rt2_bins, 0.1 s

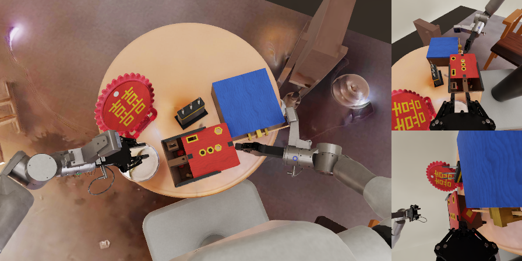R 288 -164 125, 51 82 -27, -15 -22 -96, 0. L 342 100 270, -5 -82 -58, -100 6 0, 23. Camera 141 28 1176, 22 -8 -97, -35 -94 0

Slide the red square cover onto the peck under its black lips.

0 128 135 128 128 128 128 255 128 128 128 128 128 128 169
